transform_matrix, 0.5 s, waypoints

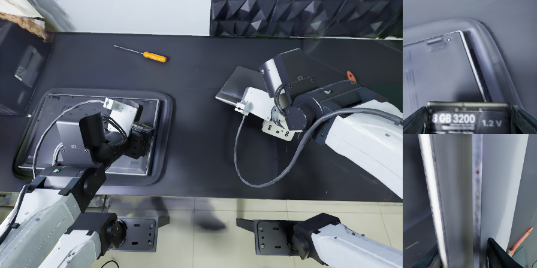R 294 -182 118, 46 -23 -86, 80 -32 52, 33. L 266 188 74, 70 -23 -67, -32 -95 -1, 68. Camera 57 15 558, 37 0 -93, 2 -100 0
right matrix: 0.392 0.795 0.462 0.294 0.919 -0.317 -0.234 -0.182 -0.040 0.517 -0.855 0.118; gripper: 0.033
left matrix: 0.632 -0.324 0.704 0.266 -0.227 -0.946 -0.231 0.188 0.741 -0.014 -0.672 0.074; gripper: 0.068

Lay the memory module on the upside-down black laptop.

right matrix: 0.387 0.756 0.528 0.273 0.922 -0.298 -0.249 -0.182 -0.032 0.583 -0.812 0.107; gripper: 0.022
left matrix: 0.633 -0.379 0.675 0.259 -0.255 -0.925 -0.281 0.250 0.731 0.006 -0.682 0.069; gripper: 0.058
